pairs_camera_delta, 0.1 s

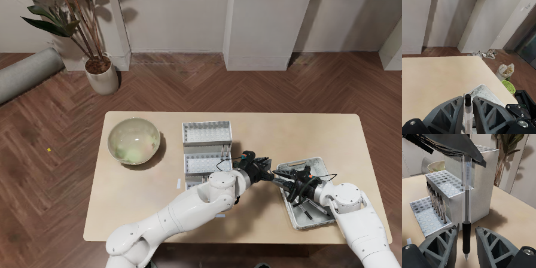R 258 148 1185, -75 -24 62, 56 -72 41, 20. L 226 95 1133, 67 -30 68, 75 24 -62, 9. Camera 1300, 0 -50 -87

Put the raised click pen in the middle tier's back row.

R: position x=+13 y=+3 z=-10 rotation rx=+0.0 ry=+0.2 rz=-0.1 grip=+2 | L: position x=-2 y=-1 z=+0 rotation rx=+0.0 ry=-0.2 rz=+0.1 grip=-9
